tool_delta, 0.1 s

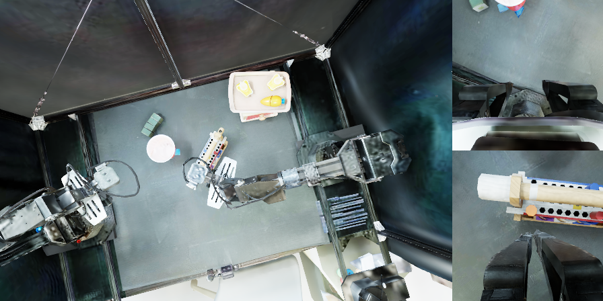R -50 829 -15, -44 89 14, 36 3 93, 0. L -359 748 -58, 8 99 7, 61 0 -80, 39. Camera 1002, 0 100 9, 100 0 0

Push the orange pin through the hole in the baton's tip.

R500500508500500501521 L500500501500499500501
